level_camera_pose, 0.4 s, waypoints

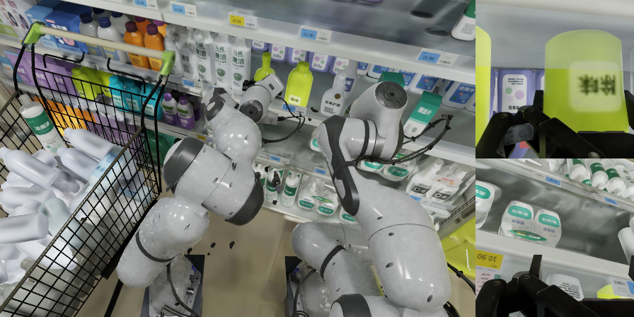R 334 738 655, 1 88 47, -100 1 2, 88. L 103 755 929, 19 41 89, -98 1 21, 81. Camera 1141, 0 80 60, 100 0 0
R583685414501588547400501502088 L526689482519541589402501521081

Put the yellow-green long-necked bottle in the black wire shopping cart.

L526676482518548586402499521041
